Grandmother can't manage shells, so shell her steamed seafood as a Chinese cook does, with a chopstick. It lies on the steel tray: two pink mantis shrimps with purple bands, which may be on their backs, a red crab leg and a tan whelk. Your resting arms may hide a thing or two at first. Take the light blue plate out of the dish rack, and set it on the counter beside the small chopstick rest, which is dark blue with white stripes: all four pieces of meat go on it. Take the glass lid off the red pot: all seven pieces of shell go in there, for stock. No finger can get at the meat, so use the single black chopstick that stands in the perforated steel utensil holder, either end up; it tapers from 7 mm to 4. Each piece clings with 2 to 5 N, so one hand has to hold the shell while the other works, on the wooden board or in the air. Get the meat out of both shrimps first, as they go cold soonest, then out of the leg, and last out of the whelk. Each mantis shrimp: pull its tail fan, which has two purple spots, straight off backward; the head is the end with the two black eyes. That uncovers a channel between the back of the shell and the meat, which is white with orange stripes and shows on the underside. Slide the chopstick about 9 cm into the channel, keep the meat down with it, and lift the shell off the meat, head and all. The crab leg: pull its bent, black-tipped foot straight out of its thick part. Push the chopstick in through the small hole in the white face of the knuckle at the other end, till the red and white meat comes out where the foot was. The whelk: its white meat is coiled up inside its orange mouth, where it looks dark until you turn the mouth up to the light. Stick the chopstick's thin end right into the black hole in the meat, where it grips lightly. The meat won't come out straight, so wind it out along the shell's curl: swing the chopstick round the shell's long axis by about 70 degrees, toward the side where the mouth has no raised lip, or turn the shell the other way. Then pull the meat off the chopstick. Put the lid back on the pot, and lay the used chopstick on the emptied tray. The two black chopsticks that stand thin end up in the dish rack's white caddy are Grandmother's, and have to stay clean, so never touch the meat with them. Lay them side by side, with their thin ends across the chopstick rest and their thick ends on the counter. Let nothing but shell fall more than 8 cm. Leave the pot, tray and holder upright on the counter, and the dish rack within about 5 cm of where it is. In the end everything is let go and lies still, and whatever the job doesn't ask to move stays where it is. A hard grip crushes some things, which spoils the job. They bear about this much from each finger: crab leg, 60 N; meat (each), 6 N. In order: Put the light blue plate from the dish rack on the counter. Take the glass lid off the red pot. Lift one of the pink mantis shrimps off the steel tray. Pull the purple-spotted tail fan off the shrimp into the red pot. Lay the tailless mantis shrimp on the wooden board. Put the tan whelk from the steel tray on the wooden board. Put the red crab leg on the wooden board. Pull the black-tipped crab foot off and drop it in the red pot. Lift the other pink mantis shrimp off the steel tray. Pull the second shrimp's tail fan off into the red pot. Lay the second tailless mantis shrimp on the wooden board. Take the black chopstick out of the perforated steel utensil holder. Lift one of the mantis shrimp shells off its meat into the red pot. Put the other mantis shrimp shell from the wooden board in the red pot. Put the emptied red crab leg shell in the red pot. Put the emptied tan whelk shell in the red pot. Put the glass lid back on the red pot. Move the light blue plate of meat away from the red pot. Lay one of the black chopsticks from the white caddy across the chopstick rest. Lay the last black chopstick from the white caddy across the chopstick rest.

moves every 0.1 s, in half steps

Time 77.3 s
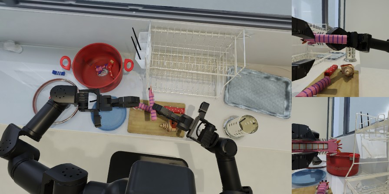C573 R508706298412500548502600503029e592712190 L494713303599509504491600500054e387681248

L512472424507544483500
L503466434502540486500
L496470457501528490500
L496476470498520493500
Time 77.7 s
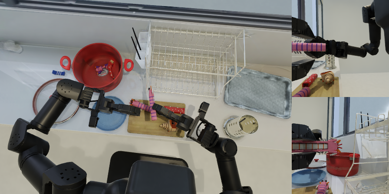C573 R508706298412500548502600503029e592712190 L495707291598500479500600503054e392684254

L498488485499510496500
L499496498
Le497492503
hold
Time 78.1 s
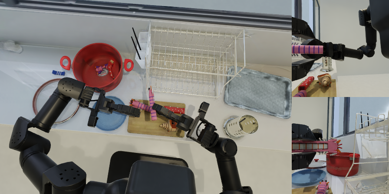C573 R508706298412500548502600503029e592712190 L495706290597499476502600503054e393684255

hold
hold
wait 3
L518500495
L534500491
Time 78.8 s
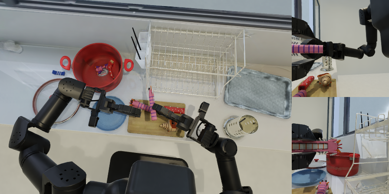C573 R508706298412500548502600503029e592712190 L497707289597499476501600503054e393684256

L554500485
L568500480
L562500481
L547500482
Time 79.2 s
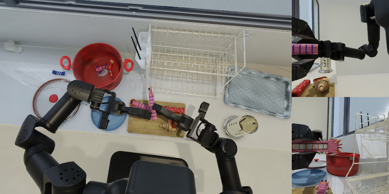C573 R508706298412500548502600503029e592712190 L508707287597499476501600503054e396687257

L523500492500500500460e505498506
L507500496500502500460e499494504
L500500500500500500460
L500500500500500500473
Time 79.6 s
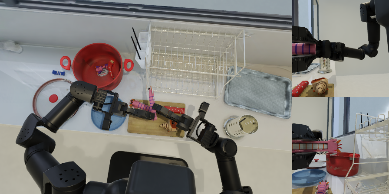C573 R508706298412500548502600503029e592712190 L510707286597499476502600503029e397687257

L500500500500500500473
L500500500500500500473
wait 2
R500500500500500500522
R500500500500500500522
R500500500500500500519
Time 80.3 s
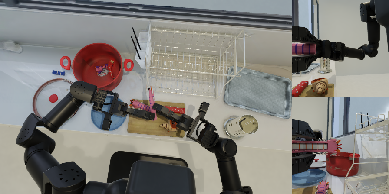C573 R508706298412500548502600503044e592711190 L510707286597499476501600503029e397687257

R500500500500500500508
R517500491
R535500481
R557508456509496492500
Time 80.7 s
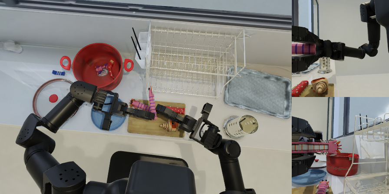C573 R513706295412499547502600505048e594710188 L510707286597499476501600503029e397687257

R566514438516490488500
R542526433530482477493
R512530437538478469493
R498524437543474469489 L502504501496496507490
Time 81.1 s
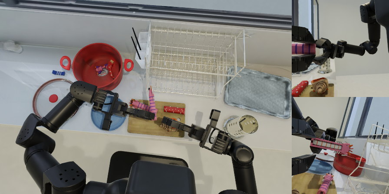C573 R519710282407505535516594529043e601705183 L510707286597500476501600503029e396687257

R497524439543474469493 L502510501492492512490
R498524441543472469491 L501520496486488521490
R500524442543472469494 L500526492479486529490
R509522448543472469492 L501534488475482536490
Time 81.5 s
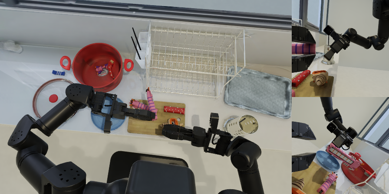C573 R520715272404517520526575561034e607700181 L510711287598515486484598490029e391683254

R513522450540468470494 L501538488474480540490
R525522457538466469492 L503538482471480542490
R532522463538466469494 L503536482471478542490
R541522473539466468500 L503534482472478540490
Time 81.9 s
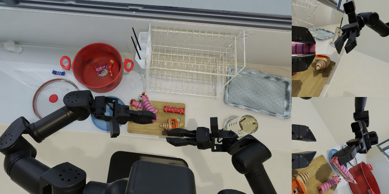C573 R526719265406535505522548585026e618690182 L511719286590542496459584466029e385677250

R549520477536466469500 L503534482472480540490
R560518486536466469500 L503534484471480542490
R567518491537464467500 L504530487472478540490
R572518496535464466500 L508526486474478538490
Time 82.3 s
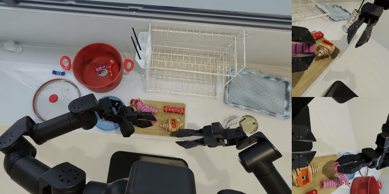C573 R538722262417555495506519598025e627678185 L510727284574568499445559441029e387677252

R572516496535466466500 L506528485474480540490
R573516499534466468500 L508526486472480540490
R574516497534464468500 L508526488472478540490
R575516499534466468500 L507528490474478540490
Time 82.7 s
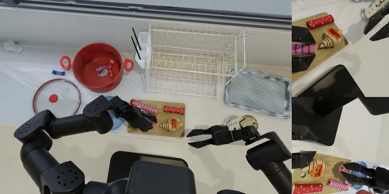C573 R553725262434574492481494598025e631670185 L510734282550586493443527423029e398684261

R573514499534466468500 L507528490474480540490
R571514498534466468500 L507538492475482534490e580522548
R571514500534466468500 L505548497481484530490e569518535
R571510500534466468500 L501552496489490518490
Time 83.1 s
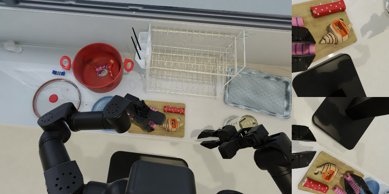C573 R567727262454589499454477586025e630669182 L511742281531594484450502414029e412688270

R570506502534466468500 L501548498496496507490
R567498505533466466500 L499528498498500501516
R564492508533468466500 L499510496498500499516
R559482511533468464500 L501500498500500500514
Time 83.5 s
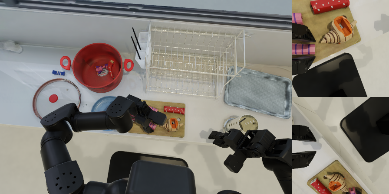C573 R581727263476596513428473564025e629669177 L511747281530594483450500413039e413689270

R557476512533468464500e497488480 L500502500500500500506
R554466516532468461500e499486483 L496486501
R552462515533470460500 L491468504
R546454520533470460500 L479444523499498498500
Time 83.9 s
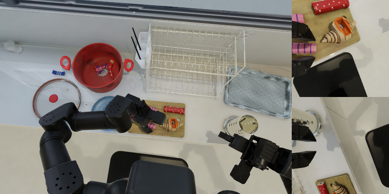C573 R592720266498594533410484540025e628668174 L509743281530594482450499413042e412688270

R543448523533470460500 L472432540499496496500
R544440527533470460500 L461446576497488489507
R542438529533472460500e493504488 L454464599493484481507
R538440528530476461500e491508489 L452486607492480483509
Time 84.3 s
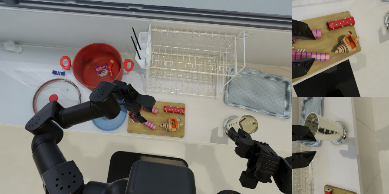C573 R601709272515582555402506519025e626670172 L501734295539590481456500410048e405684268

R532448520527478466500 L457494596494482484506
R522460517522482475500 L470500568495486488505
R517470513516488482500 L474502553496488493500
R508484507507494492500 L491500524497496495500
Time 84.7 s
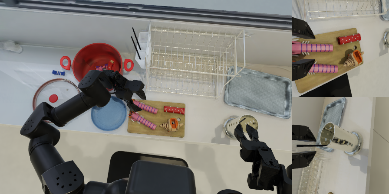C573 R605702274522572566403520510025e624674171 L496733308548586482464500407053e402683266

R501494502 L495500511
hold
hold
hold
R503510511 L507516496
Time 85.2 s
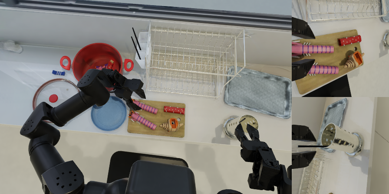C573 R606702275522571567403521509025e624675171 L496733309548586482464501407053e402684266

R506522521 L517530492
R509536532 L529550486
R510544538 L534562483
R507538533 L528556483
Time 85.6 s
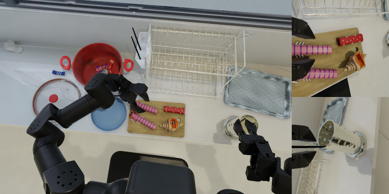C573 R608709281522571567403521510025e624677174 L501742307548586482464501407054e405688265

R505528524e505496506 L521544485
R502514513500500500475e505488497 L512522493499500502460
R501508502500500500475 L506510495498500501460
R500504500500500500484 L500502500500500500460
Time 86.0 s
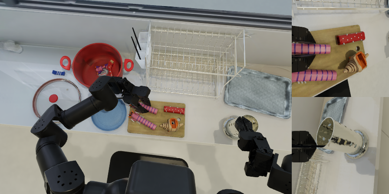C573 R609711284522571567403521510005e625676175 L503747306548586481464500407029e407690265

L500500500500500500473
Re504486493 L500500500500500500473
Re504486493 L500502500500500500473
R497490497 L500482500
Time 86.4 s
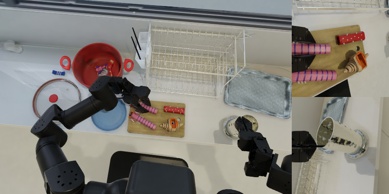C573 R608711284522571567403521510005e625675175 L503746305548586481464499407029e407689265

R494476500 L500460500
R493456504 L501446502
R493446504 L503444505
R494452505 L501466502
